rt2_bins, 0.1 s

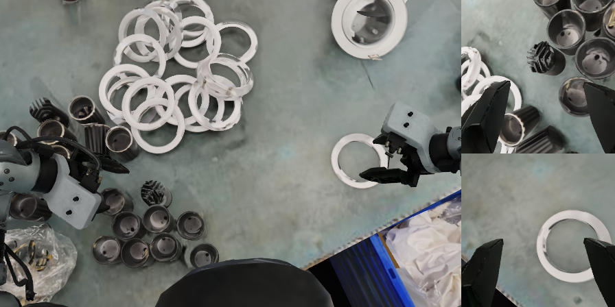R 261 -235 114, 19 56 -81, 80 -57 -21, 65. L 248 186 136, -8 -58 -81, -72 59 -35, 61. Camera 115 16 738, 27 -3 -96, -10 -99 0

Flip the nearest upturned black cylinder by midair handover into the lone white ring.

0 128 127 128 127 128 128 49 129 125 126 135 126 115 67
